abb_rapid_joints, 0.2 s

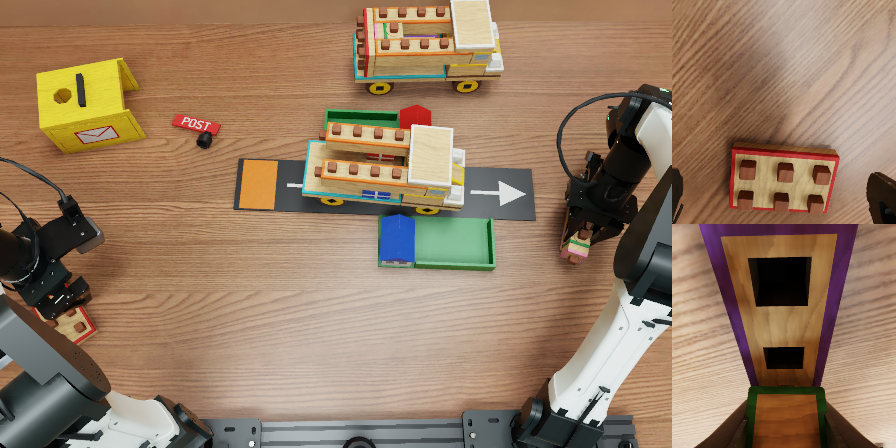R joints -20 129 97 -85 0 2, 295 -359 48, -41 16 -90, -37 -93 1, 31. L joints 42 100 73 -66 7 89, 238 429 99, 5 -13 -99, -74 -67 5, 93. Camera 18 44 908, 34 -2 -94, -3 -100 1
T_ROB_R: MoveAbsJ [-19.5,128.8,96.5,-84.7,0.3,1.8], vmax, fine, tool0;
T_ROB_R: g_MoveTo 30.9;
T_ROB_L: MoveAbsJ [41.7,100.0,72.8,-66.0,7.1,89.2], vmax, fine, tool0;
T_ROB_L: g_MoveTo 92.9;

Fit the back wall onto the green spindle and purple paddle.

T_ROB_R: g_MoveTo 18.0;
T_ROB_L: MoveAbsJ [43.2,98.7,67.5,-61.8,3.3,94.0], vmax, fine, tool0;
T_ROB_L: g_MoveTo 93.8;
